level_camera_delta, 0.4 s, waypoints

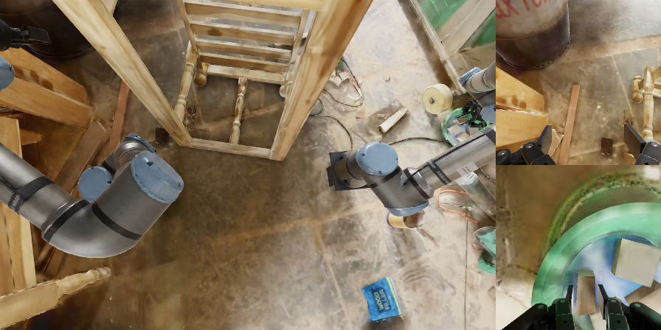R 1039 1196 467, 0 100 0, 25 0 -97, 34. L -595 624 474, -3 88 48, 99 -2 10, 88. Camera 1229, -1 98 20, 100 1 0

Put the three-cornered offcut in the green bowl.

R500484500500500500499 L500500500500500500501
